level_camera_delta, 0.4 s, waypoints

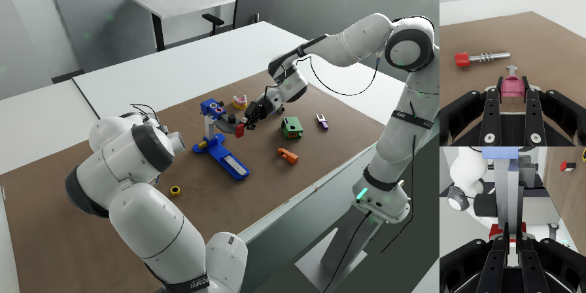R 82 646 760, -63 -1 -77, -1 100 -1, 9. L -447 835 682, -90 42 -13, -15 -1 99, 30. Camera 868, 0 70 71, 100 0 0

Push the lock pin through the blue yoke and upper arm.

R500500500500500500491 L500372570513498474470
